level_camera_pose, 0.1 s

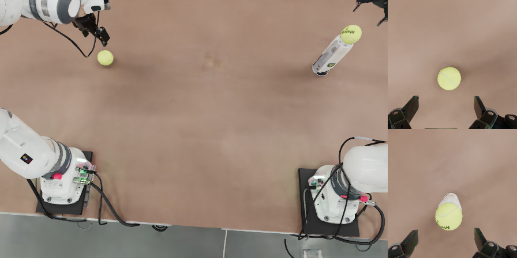R 609 737 650, 1 100 0, 79 0 -62, 85. L -385 913 677, -1 100 0, 88 1 -47, 85. Camera 1071, 1 95 31, 100 -1 0
R652684413501600500579500438085 L404728419499600500588501453085

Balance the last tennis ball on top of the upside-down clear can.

R652685413500600500579500438085
